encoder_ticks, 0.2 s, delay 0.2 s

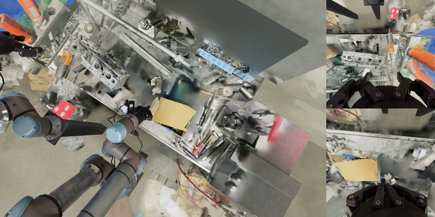R joints 86 -105 148 -170 -92 -10, 421 -183 147, 59 -7 -81, -7 99 -13, 0. L joints 72 -127 113 -104 -81 -15, 371 339 421, 51 -1 -86, 1 100 -1, 88. Camera 362 -325 1170, 10 7 -99, 54 -84 0
3028,858,3737,118,1006,1933,0,2867,598,3329,869,1122,1877,88

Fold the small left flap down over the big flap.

2907,804,3704,244,1120,1833,1,2867,598,3329,869,1122,1877,88
